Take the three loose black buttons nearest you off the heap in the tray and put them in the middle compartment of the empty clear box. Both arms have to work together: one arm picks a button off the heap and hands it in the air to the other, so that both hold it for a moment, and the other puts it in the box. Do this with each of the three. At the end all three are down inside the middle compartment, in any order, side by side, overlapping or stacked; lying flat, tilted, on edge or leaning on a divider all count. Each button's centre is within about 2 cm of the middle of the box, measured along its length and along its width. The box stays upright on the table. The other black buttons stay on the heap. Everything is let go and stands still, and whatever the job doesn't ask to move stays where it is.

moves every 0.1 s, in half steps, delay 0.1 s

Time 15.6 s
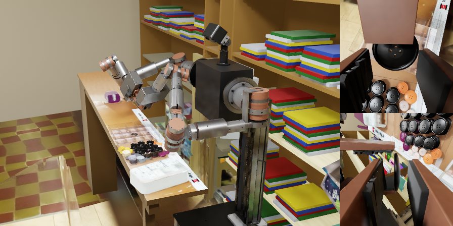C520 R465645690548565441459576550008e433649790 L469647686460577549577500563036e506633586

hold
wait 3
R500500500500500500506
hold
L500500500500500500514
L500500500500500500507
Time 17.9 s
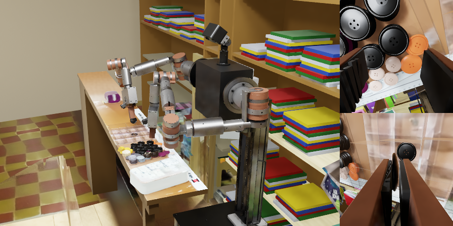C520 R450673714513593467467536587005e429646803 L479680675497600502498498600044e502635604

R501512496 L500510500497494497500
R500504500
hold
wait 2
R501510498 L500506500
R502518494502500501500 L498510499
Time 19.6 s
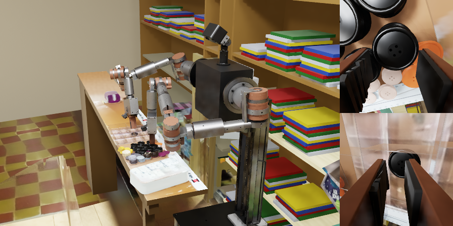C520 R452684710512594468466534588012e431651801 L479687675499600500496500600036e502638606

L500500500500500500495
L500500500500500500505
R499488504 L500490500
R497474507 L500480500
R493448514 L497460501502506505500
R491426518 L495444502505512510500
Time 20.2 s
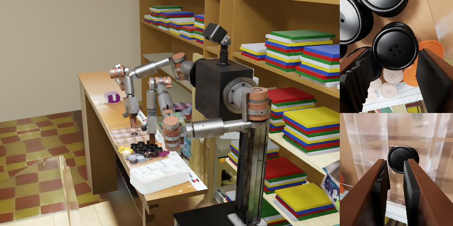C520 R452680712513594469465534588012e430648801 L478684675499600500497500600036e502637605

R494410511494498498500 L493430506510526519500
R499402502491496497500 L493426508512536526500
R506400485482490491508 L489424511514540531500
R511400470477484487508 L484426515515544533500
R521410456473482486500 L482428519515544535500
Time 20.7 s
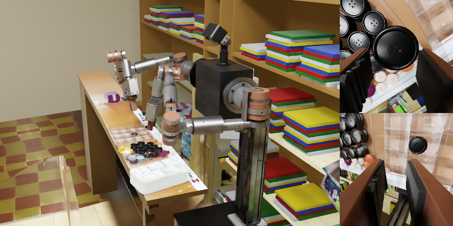C520 R453658711519590461463543582018e428640799 L477668677481597513527493596036e502631600

R527418444471482485500 L479430522515544535500
R534442438472482483500 L478438524515546533500
R540460434472482483500 L478444526517544534500
R537488448474482484500 L481458523515538529500
R530506460478482485500 L482472519512534526500
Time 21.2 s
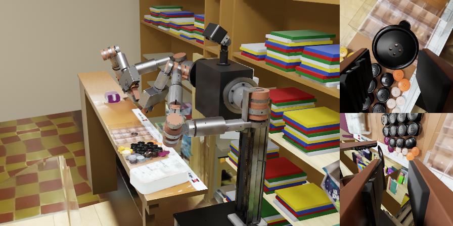C520 R460641697539574444458568561019e430641792 L471650684462584539567496574036e504630591

R517512477485490490500 L489484511506522517500
R511508489492494493500 L494494504504510508500
R504504495 L497496503503504503500
hold
hold
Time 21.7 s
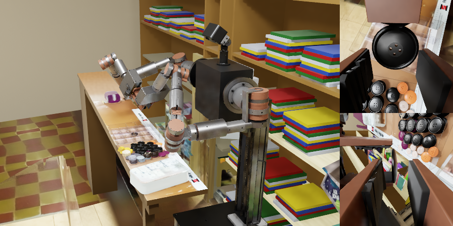C520 R464643692548565441459576550019e432648790 L469647686459577549577500564036e506634587

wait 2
R501504496
R504506495
R507508492
R506510489
R505508493
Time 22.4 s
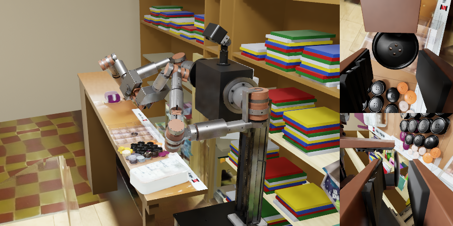C520 R464643690548564440459577550019e433649790 L469647686459577549577500564036e506634587

R503504497
R503502499500500500486
R503502499500500500485
hold
hold
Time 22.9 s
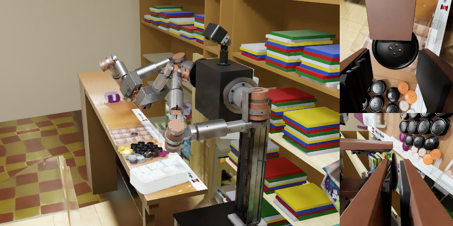C520 R464644690548565440459576550005e433650789 L468647686459577549577500564036e506634587

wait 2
R500500500500500500506
hold
L500500500500500500514
L500500500500500500507
R492496510 L507506494498502499500
R486494520 L511512487497500497500
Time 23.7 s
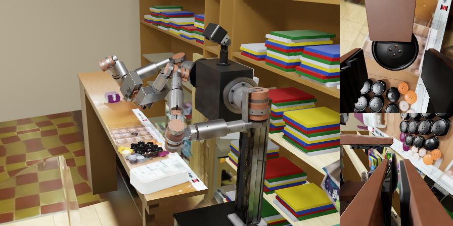C520 R465644690548564441459576550005e433649791 L469647686459577549577500564044e506633587

R474508541507506505500 L518514475489500489500
R464524557514510509500 L524514464480500484500
R460540562520516514500 L523504462475500480500
R462550563526518516500 L524496460472500477500
R468560558528518517500 L521486465472500479500
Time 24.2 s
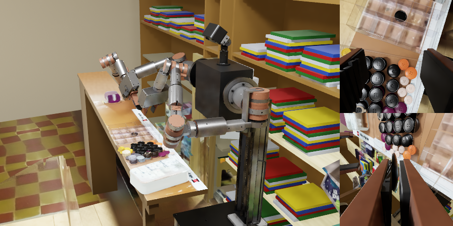C520 R457652704537576447459565564005e430648799 L475650677473590534577499564044e505627588

R470566553528520517500 L518482470474502479500
R476572542528520517500 L511486481480502484500
R482574530528518517500 L506492489489500489500
R491564514522514515500 L503496497495500496500
R497552503519512511500
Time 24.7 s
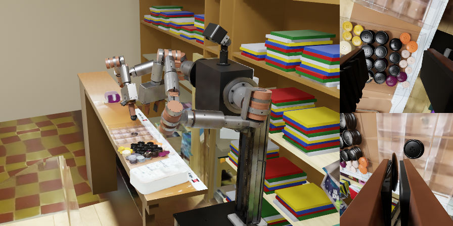C520 R450670714516592463465540585005e429646803 L478647672484597520577499563044e504617593

R501532498512508507500
R503514497
R501506498
hold
hold
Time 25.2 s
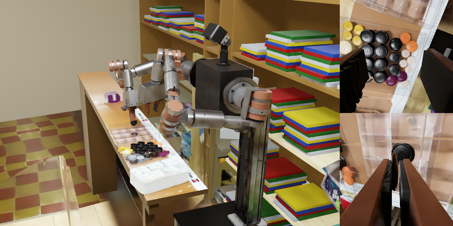C520 R451675713512594468466535588005e429647801 L478647672484597520577499563044e504617594

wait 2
R501508498
R502516494
R503524491
R504530489
R503530491
R503526491
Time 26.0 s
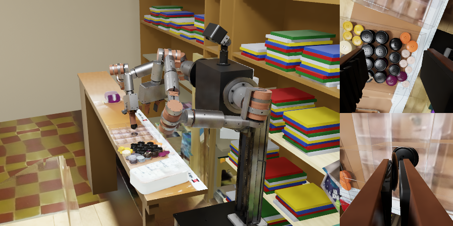C520 R451680711512594467467535588005e430649801 L478647672484597520577499563044e504617594

R502518494
R503510499
R501504498500500500514
R500502500500500500507
hold
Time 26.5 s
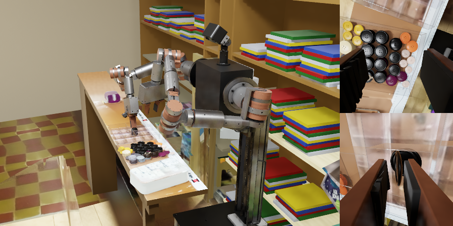C520 R452683710512594468467535588014e431651800 L478647672484597520577499563044e504617594

hold
hold
hold
R497476507
R494450517
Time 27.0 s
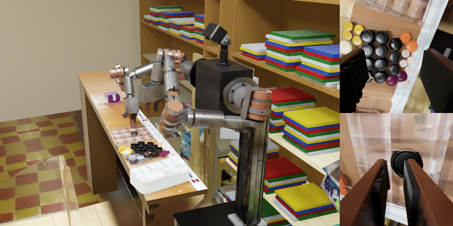C520 R452683711512594469466534588012e430649800 L478647672484597520577499563044e504617594

R488422527
R483400534
R480398537499500502527
R480404537499500502527
R485434529499502502510
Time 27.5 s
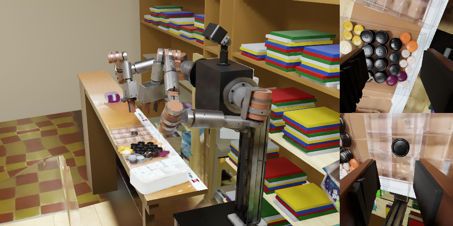C520 R449659720512594469465534587039e428639802 L478647672484597520577499563044e504617594

R489462519
R494484511
R499498504
hold
hold
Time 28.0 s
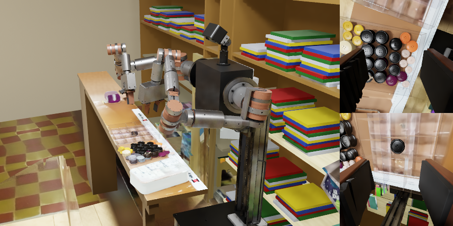C520 R448654722511594468466534588039e427634803 L478647672484597520577499563044e504617594

hold
hold
hold
hold
hold
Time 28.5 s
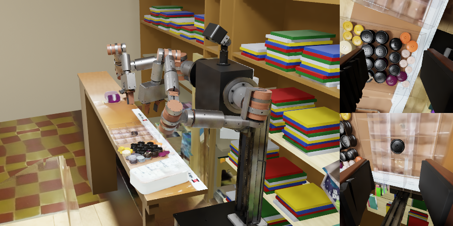C520 R448654722511594468466534588039e427634804 L478647672484597520577499563044e504617594

hold
hold
hold
hold
hold
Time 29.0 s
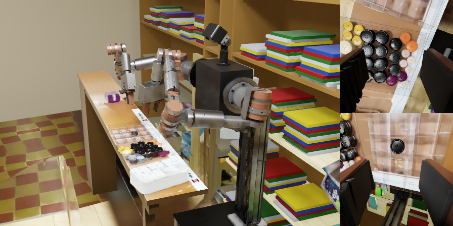C520 R448654722511594468466534588039e427634804 L478647672484597520577499563044e504617594

done
